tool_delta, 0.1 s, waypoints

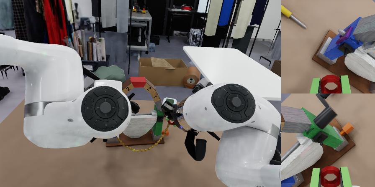R 131 395 530, -11 67 74, 80 50 -33, 27. L -83 396 498, -11 67 74, 66 -50 56, 27. Camera 593, 3 49 87, 100 -6 0

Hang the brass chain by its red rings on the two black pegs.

R503490524509513474473 L495519524491512527473
